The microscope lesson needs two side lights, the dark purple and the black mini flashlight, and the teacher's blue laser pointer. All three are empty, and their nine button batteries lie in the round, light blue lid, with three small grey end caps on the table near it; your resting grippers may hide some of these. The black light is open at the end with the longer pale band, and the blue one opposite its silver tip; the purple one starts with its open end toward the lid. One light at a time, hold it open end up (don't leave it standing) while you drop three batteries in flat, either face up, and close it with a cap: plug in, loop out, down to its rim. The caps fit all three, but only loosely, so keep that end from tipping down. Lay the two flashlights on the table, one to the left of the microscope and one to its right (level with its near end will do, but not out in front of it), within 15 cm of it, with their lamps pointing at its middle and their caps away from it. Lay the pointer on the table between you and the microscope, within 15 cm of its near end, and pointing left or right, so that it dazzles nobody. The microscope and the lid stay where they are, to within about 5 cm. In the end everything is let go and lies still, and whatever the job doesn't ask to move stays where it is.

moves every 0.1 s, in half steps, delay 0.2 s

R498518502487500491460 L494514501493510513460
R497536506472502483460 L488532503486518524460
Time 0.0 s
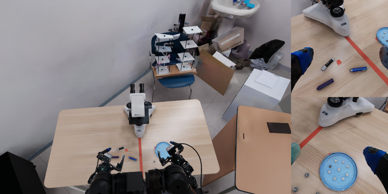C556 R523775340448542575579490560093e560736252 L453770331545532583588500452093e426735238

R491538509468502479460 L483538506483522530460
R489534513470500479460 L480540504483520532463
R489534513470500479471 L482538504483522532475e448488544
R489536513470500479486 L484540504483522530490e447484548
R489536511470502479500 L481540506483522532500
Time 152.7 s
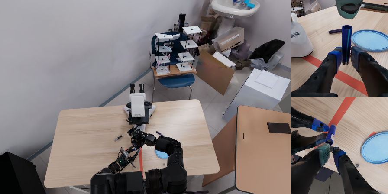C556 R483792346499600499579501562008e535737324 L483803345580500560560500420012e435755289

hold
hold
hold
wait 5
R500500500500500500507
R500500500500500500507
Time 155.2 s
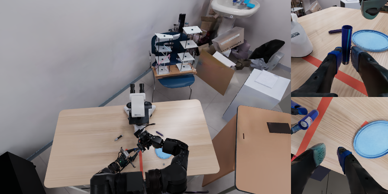C556 R495795343500600500579500561020e546737320 L483803345580500560560500420012e435755289

R554524464
R554524464
R555524466
R556526464
R556526464e539500450
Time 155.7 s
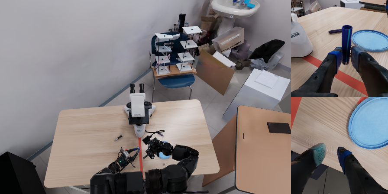C556 R509801334500600499579501561020e558737311 L483803345580500560560500420012e435755289

R548526465e531502452
R539524474
R536522480
R531516485
R525514487
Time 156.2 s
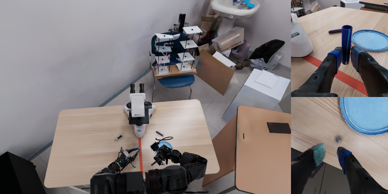C556 R521808326499600499579501561020e567736302 L483803345580500560560500420012e435755289

R513514493
R504516498
R502518500
R502516500e493514491
R500516500e493514489
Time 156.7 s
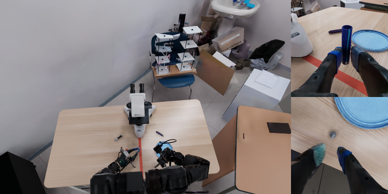C556 R525812324500600499579501561020e569735299 L483803345580500560560500420012e435755289

R500516500
R500512502
R498506502
R498502504
hold
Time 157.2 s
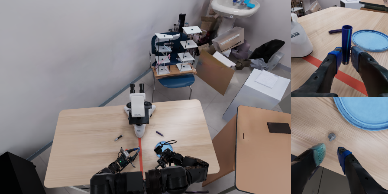C556 R526815323500600499579501561020e567737297 L483803345580500560560500420012e435755289

hold
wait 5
R498510500
R498518502
R498520500
R500518500
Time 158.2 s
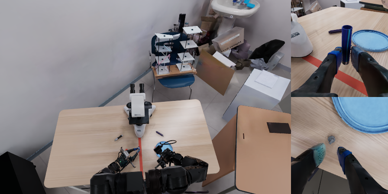C556 R525816324499600499579501561020e567738297 L483803345580500560560500420012e435755289

R500516498
R502512496
R502512496
R502514496
R502512496
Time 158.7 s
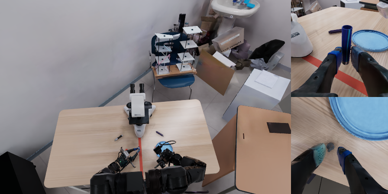C556 R525820325499600500580501561020e565740298 L483803345580500560560500420012e435755289

R502508496
R502502496
R500502496500498498479
R500500496500498498479
R500500496500500498491
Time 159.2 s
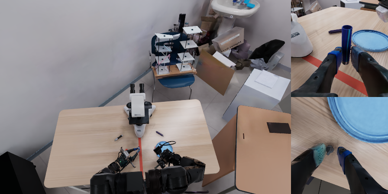C556 R525822325499600500580501561015e564740298 L483803345580500560560500420012e436755289

R499502494498500500493
R499502494498498500493
R502502496500500498493
R502502496
R499502494
R499502494
R499502494
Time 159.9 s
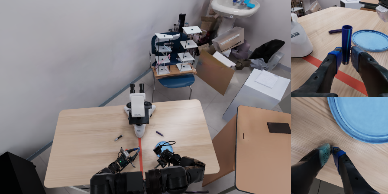C556 R525821325500600500579500561007e564741298 L483803345580500560560500420012e436755289

R499502494
R499502494
R499502494
R499502494
R499502494498498500514
R499502494498498500514
R502502496498500500511
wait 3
